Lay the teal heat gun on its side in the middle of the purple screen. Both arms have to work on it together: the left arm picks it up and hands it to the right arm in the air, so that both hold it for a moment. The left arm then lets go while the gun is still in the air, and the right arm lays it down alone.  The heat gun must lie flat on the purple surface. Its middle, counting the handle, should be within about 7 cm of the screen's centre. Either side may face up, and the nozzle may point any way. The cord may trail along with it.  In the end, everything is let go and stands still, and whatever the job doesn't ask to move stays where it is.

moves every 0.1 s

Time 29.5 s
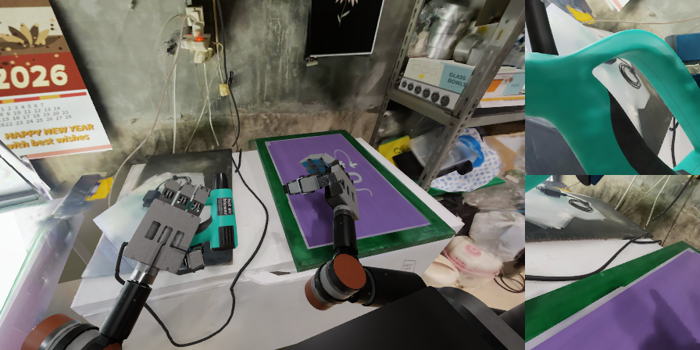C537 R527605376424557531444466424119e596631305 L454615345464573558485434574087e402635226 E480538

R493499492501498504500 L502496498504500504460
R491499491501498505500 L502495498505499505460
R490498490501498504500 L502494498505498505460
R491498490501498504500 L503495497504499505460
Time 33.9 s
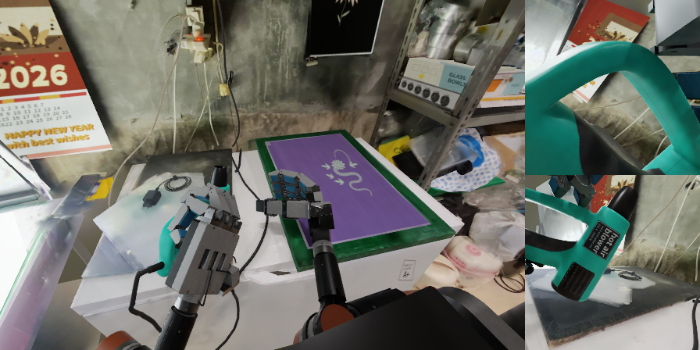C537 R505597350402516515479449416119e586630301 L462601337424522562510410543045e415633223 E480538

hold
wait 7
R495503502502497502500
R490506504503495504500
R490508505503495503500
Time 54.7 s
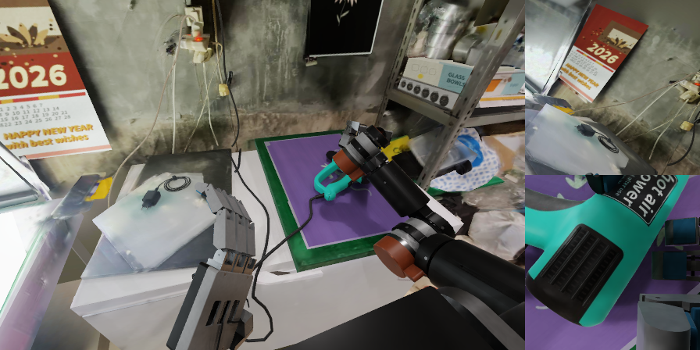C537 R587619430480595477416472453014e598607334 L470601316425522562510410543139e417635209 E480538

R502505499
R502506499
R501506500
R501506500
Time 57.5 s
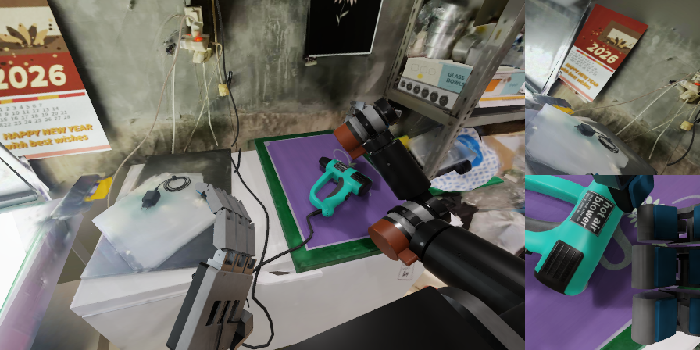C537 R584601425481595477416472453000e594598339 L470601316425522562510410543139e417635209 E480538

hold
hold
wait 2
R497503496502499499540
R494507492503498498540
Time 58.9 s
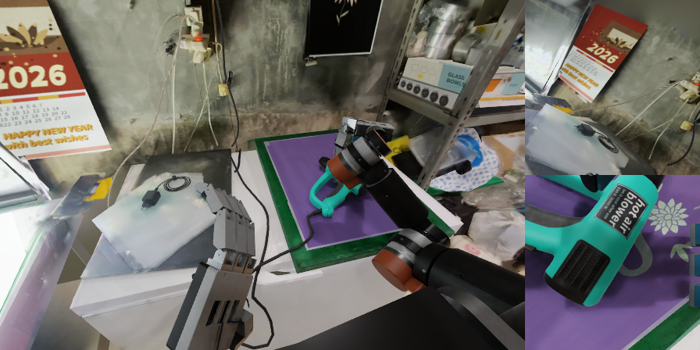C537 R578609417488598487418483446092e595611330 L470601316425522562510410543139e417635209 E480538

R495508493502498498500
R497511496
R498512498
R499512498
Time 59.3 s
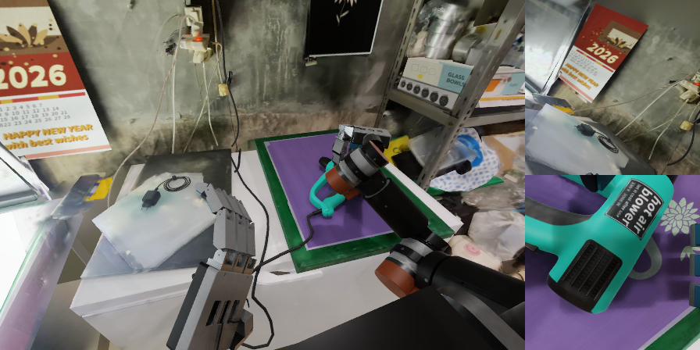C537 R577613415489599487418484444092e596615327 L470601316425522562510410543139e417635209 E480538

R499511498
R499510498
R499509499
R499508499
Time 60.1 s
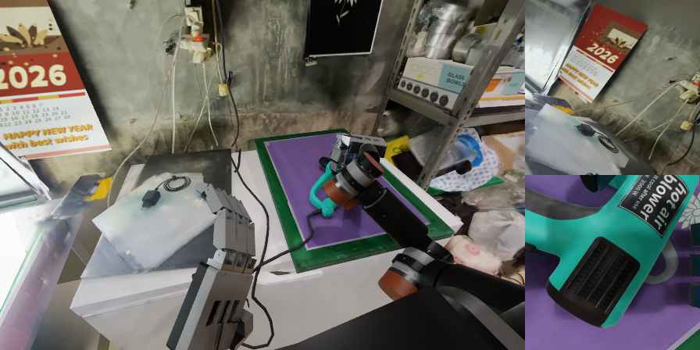C537 R576620414489599487418484444092e597619324 L470601316425522562510410543139e417635209 E480538

R499505499
R500505499
R500504500
R500503500
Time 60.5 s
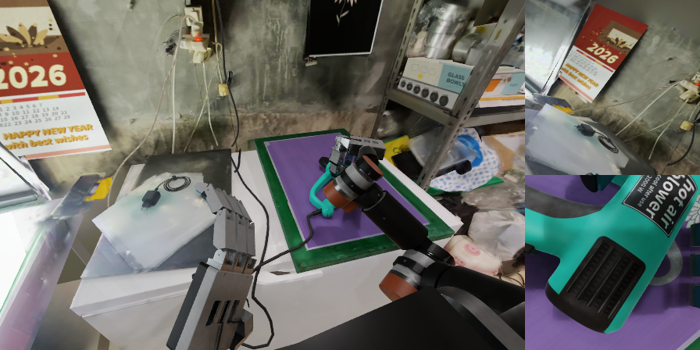C537 R576622414489599487418484444092e597620323 L470601316425522562510410543139e417635209 E480538

R500503499
R500503499
R500503500
R500503500
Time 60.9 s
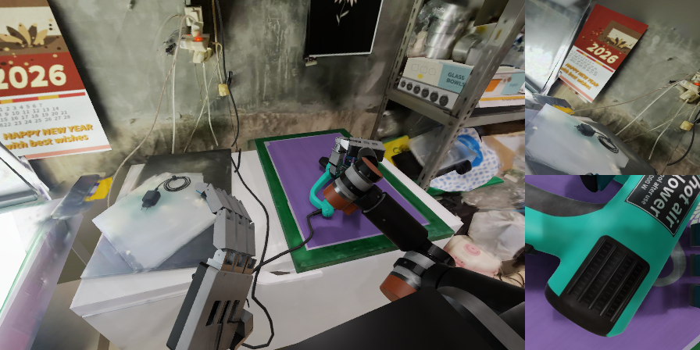C537 R576623414489599487418484444092e598620322 L470601316425522562510410543139e417635209 E480538

R500502499
R500502499
R500502500
R500503500
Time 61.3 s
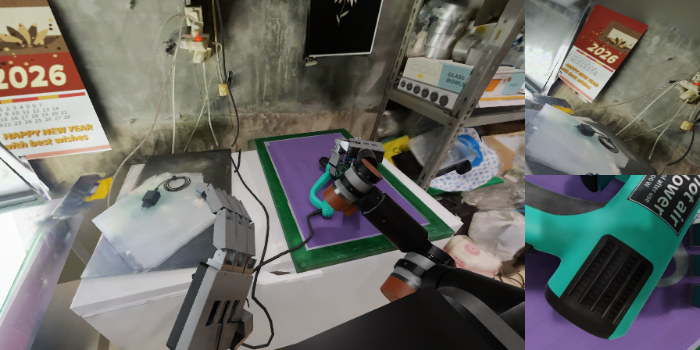C537 R576624414489599487418484444092e598621322 L470601316425522562510410543139e417635209 E480538

R500503499
R500502499
R499502500
R499502500
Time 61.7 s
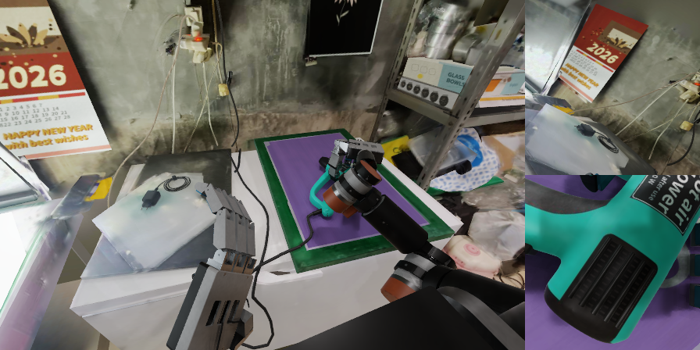C537 R576625414490599487418484444092e598621321 L470601316425522562510410543139e417635209 E480538

R500502499
hold
hold
hold
hold
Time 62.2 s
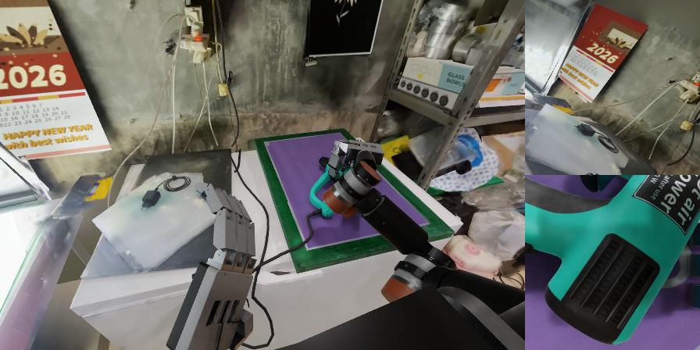C537 R576625413490599487418484444093e598621321 L470601316425522562510410543139e417635209 E480538

R500500500500500500460
R500500500500500500460
R500500500500500500460
R500500500500500500460
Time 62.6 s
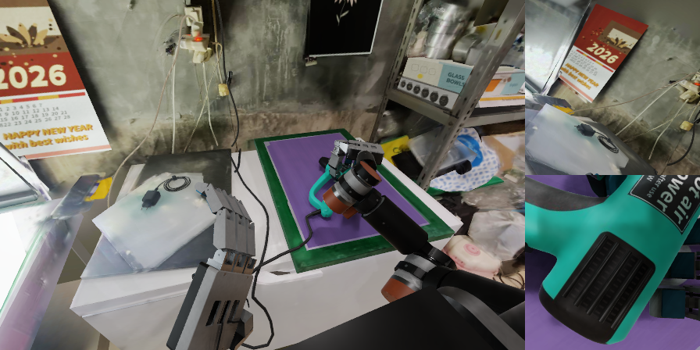C537 R576625413489599487418484444047e598621321 L470601316425522562510410543139e417635209 E480538

R500500500500500500465
R500500500500500500465
R500500500500500500465
hold
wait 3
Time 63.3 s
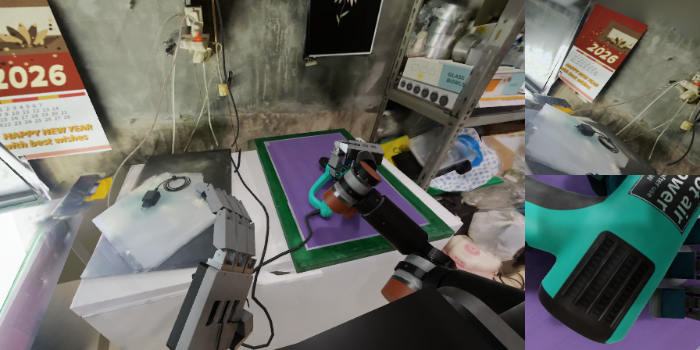C537 R576625413489599487418484444047e598621321 L470601316425522562510410543139e417635209 E480538

R500493500
R500487500
R499485501
R500488501501500500468
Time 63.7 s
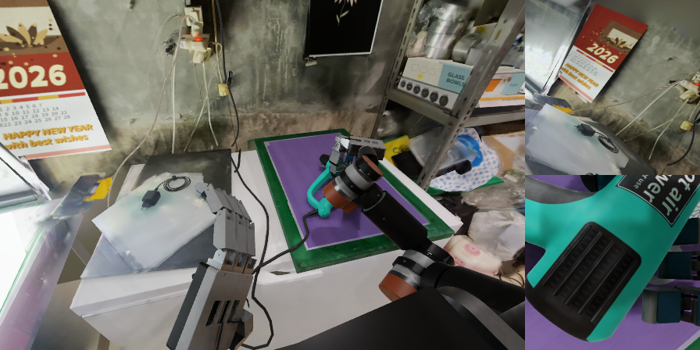C537 R576621413490599487418484444041e597619323 L470601316425522562510410543139e417635209 E480538

R500488502501500500470
R501487503500500500472
R501486503500500501475
R500488502500500501487
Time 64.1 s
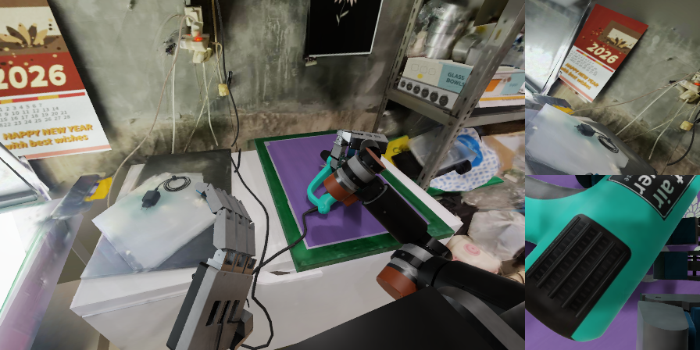C537 R576616414490599487418484444018e596617326 L470601316425522562510410543139e417635209 E480538

R500493501500500500488
R500497501501500500489
R500499501501500500489
hold
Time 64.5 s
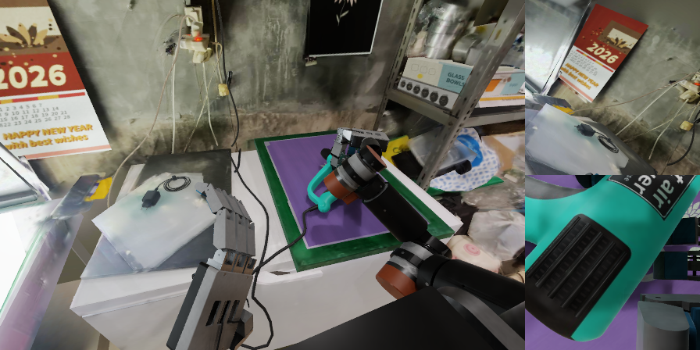C537 R576615415490599488418485444017e596616326 L470601316425522562510410543139e417635209 E480538

hold
hold
R503497504500500501490
R506496509499500502490
R508495511499501502490
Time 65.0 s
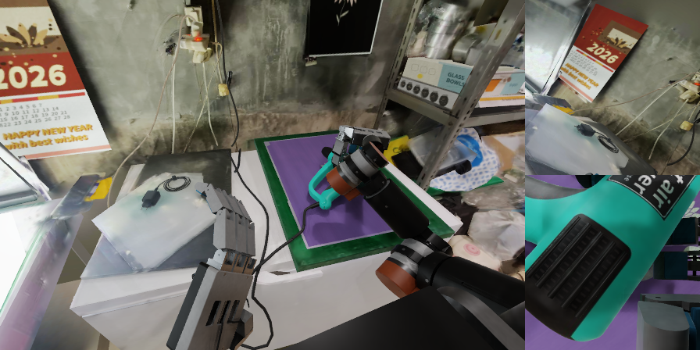C537 R578614417488598487419483445017e597615327 L470601316425522562510410543139e417635209 E480538

R506496507
R505497507500500502490
R507497510
R509497511500501502490
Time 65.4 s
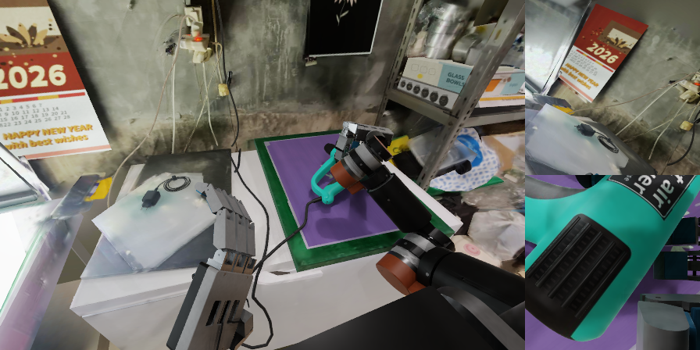C537 R581613421485598487419480445017e598613329 L470601316425522562510410543139e417635209 E480538

R508498511499501502490
R508498511499501502490
R508497511
R504498506
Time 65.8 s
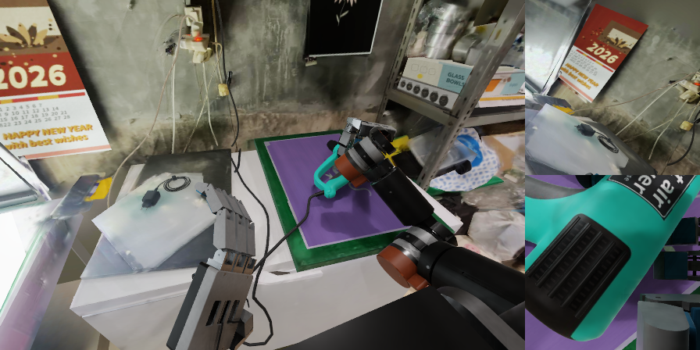C537 R584612425483598486419478446017e600611331 L470601316425522562510410543139e417635209 E480538

R503502504500500501490
R504506505
R505507505499500501490
R504506505
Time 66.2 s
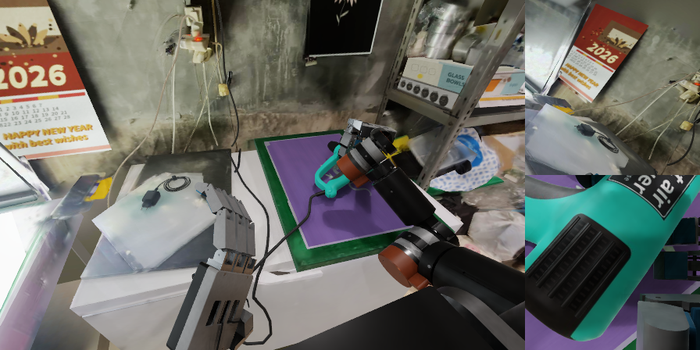C537 R586615427482597485419476446017e601611331 L470601316425522562510410543139e417635209 E480538

R503505505500501501490
R503505504
R503504503500500501490
R503504503
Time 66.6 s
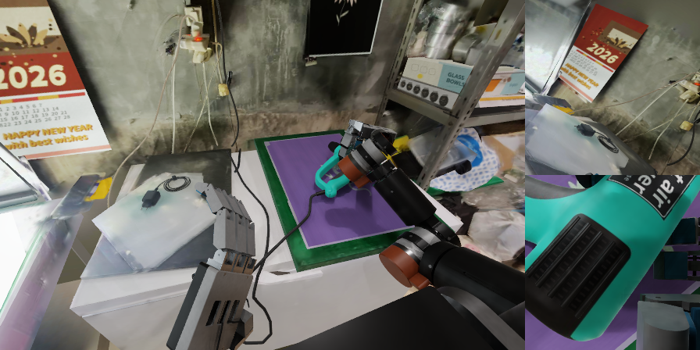C537 R587617429480597485419475447017e602611331 L470601316425522562510410543139e417635209 E480538

R502504503
R501503501
R500503500
R500504500
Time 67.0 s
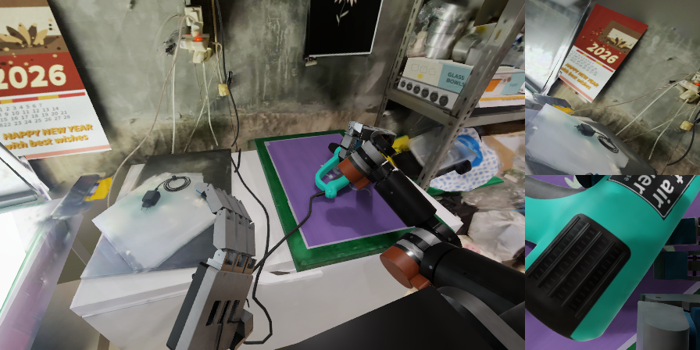C537 R587618429480597485419475447017e602612331 L470601316425522562510410543139e417635209 E480538

R500504500
R500503500
R500502500
R500502500
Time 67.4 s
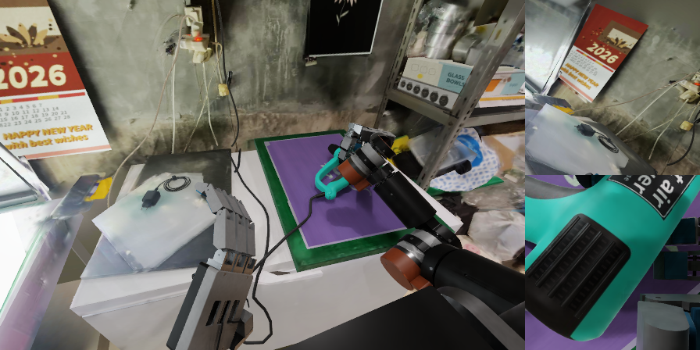C537 R587620429480597485419475447017e602613330 L470601316425522562510410543139e417635209 E480538

R500502500
R500502500
R500502500
R500502500
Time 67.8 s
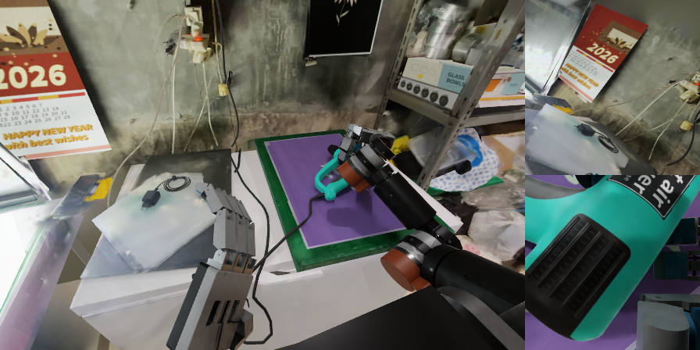C537 R587620429480597485419475447017e602613330 L470601316425522562510410543139e417635209 E480538

R500502500
R500502500
R500503500
R501503500
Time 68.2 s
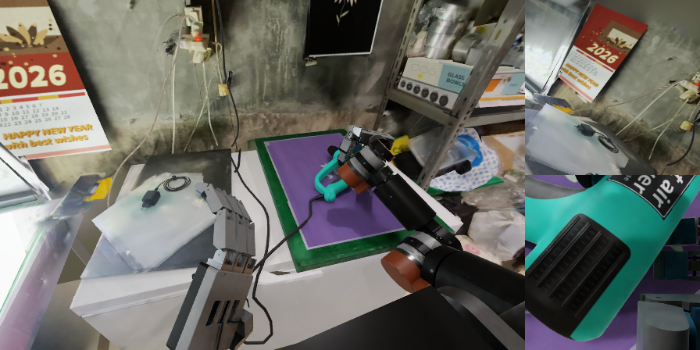C537 R587622430480597486419475447017e602614330 L470601316425522562510410543139e417635209 E480538

R501502500
hold
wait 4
R499499500500500500540
R499498499500500500540
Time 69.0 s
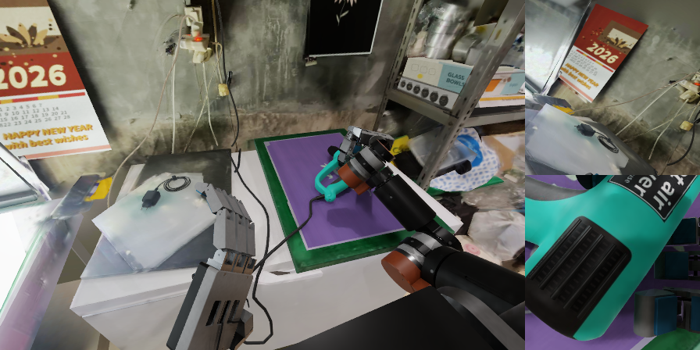C537 R587622429480597485419475447044e603614329 L470601316425522562510410543139e417635209 E480538

R499499499501500499540
R498500499502500497540
R497502498502500496540
R497503498502500496524
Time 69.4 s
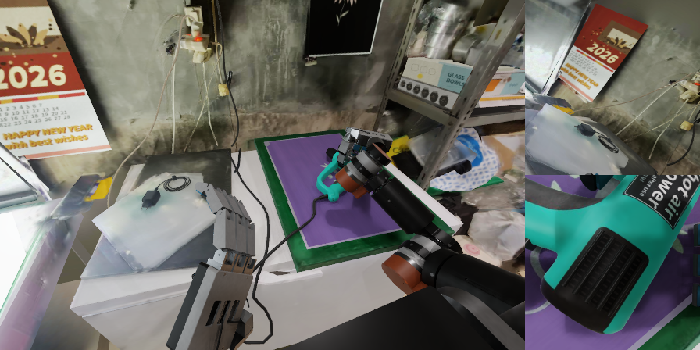C537 R587622429485598488418481446100e602615328 L470601316425522562510410543139e417635209 E480538

R496504497502500496509
R495505496502500497500
R494503495
R494501494
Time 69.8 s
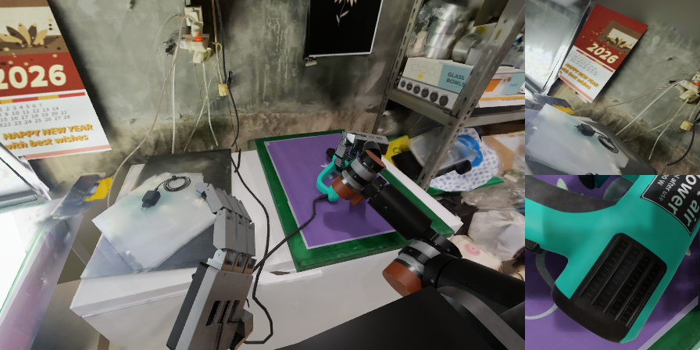C537 R585624427488599490417485446105e602617326 L470601316425522562510410543139e417635209 E480538

R496500496
R496499497
R495498497
R495498497
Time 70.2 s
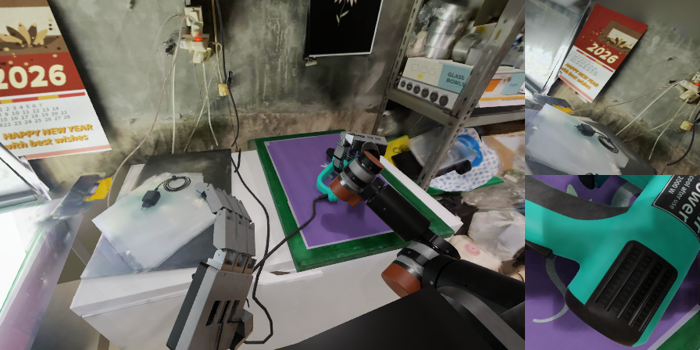C537 R583624426488599490417485446105e601617326 L470601316425522562510410543139e417635209 E480538

R497498498
R498494499
R498490498
R498488499
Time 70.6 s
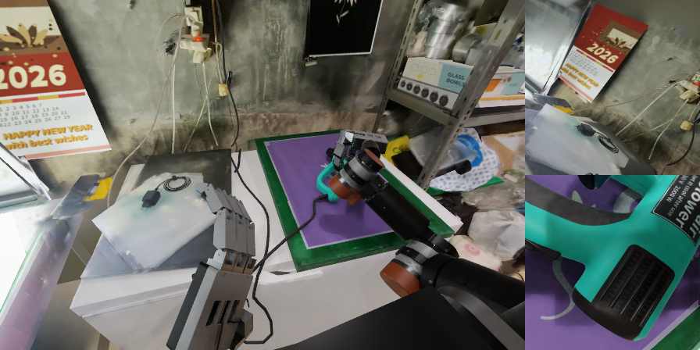C537 R582621425488599490417485446105e600616327 L470601316425522562510410543139e417635209 E480538

R499487500
R500492501
R499498501
hold
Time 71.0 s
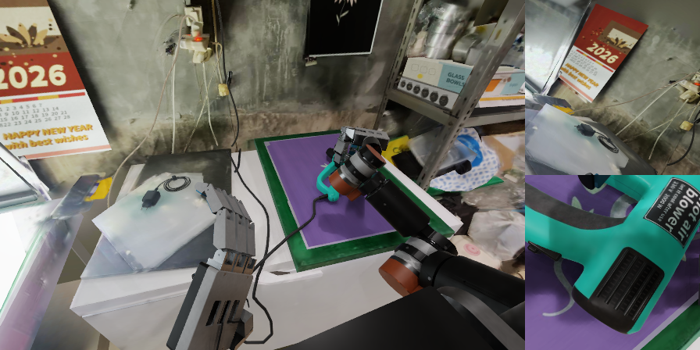C537 R582618425488599490417485446105e599615328 L470601316425522562510410543139e417635209 E480538

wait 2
R500493499
R499487499
R499485499
R499486499
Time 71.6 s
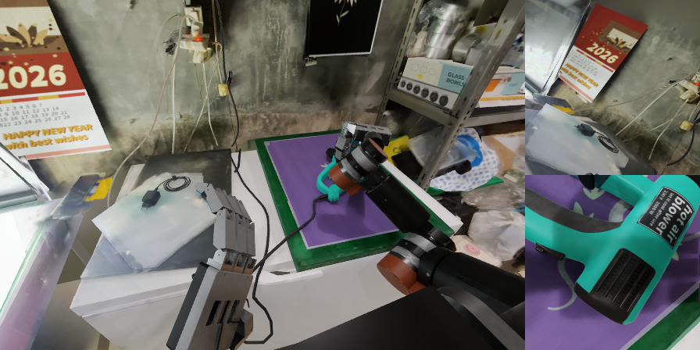C537 R582614424488599490417485446105e598613329 L470601316425522562510410543139e417635209 E480538

R499488499
R499488498
R498487496
R497486496
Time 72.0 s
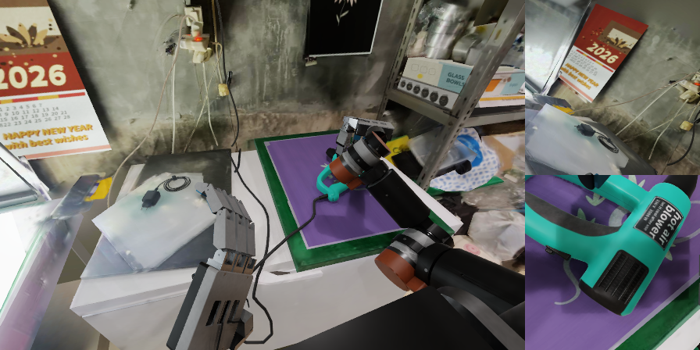C537 R582608423488599490417485446105e597611331 L470601316425522562510410543139e417635209 E480538

R498486496
R498487496
R498487496
R499492498
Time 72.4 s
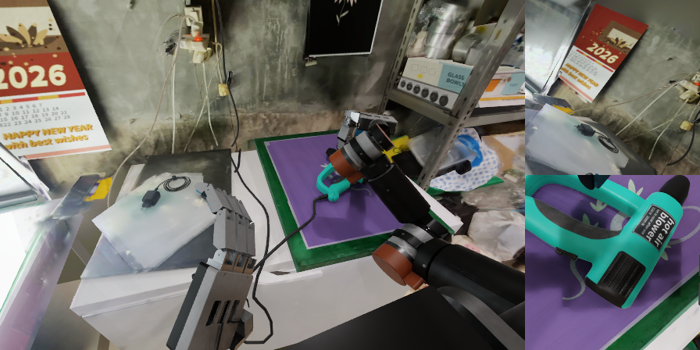C537 R581603421488599490417485446105e596609332 L470601316425522562510410543139e417635209 E480538

R499498500
hold
hold
hold
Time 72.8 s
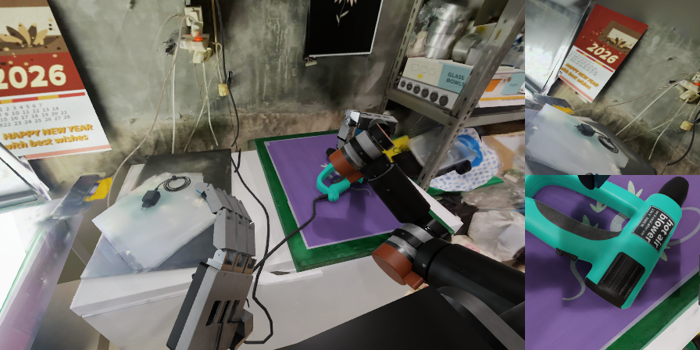C537 R581603421488599490417485446105e596608333 L470601316425522562510410543139e417635209 E480538

hold
hold
hold
hold
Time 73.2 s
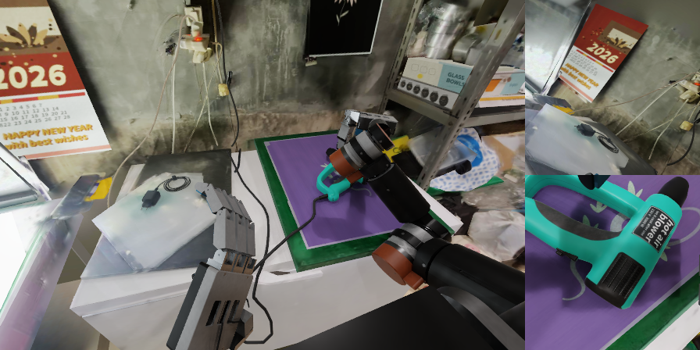C537 R581603421488599490417485446105e596608333 L470601316425522562510410543139e417635209 E480538

hold
hold
hold
hold
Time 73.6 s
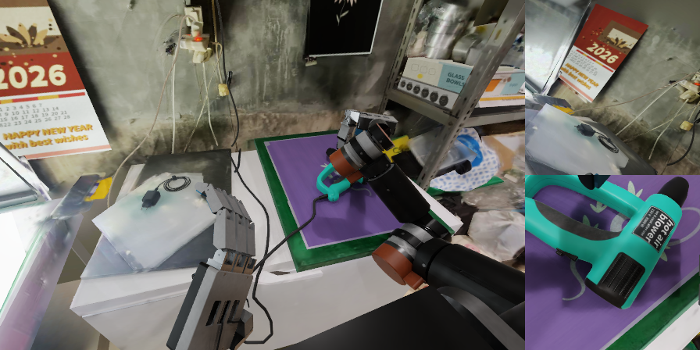C537 R581603421488599490417485446105e596608333 L470601316425522562510410543139e417635209 E480538

done
